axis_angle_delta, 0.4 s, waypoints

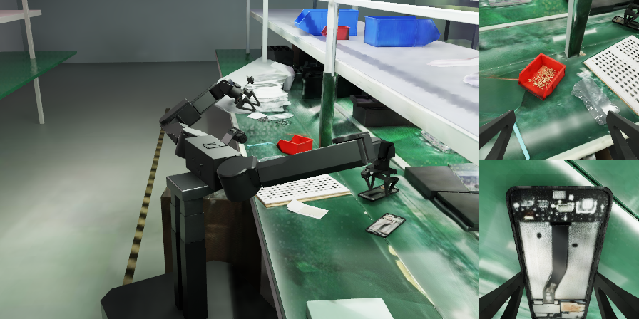R 676 -270 28, 1 -1 -100, -17 99 -1, 74. L 517 398 228, 62 -56 -55, -67 -74 0, 99. Base. Camera -596 -1527 776, 44 83 -34, 88 -47 0

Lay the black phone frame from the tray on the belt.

right position: 0.0 0.0 -0.5; rotation: 0.87 0.45 0.19 0.1; gripper: 9.4
left position: 0.0 0.0 0.0; rotation: 0.74 0.50 0.45 0.1; gripper: 9.9
base: 0.0 0.0 0.0
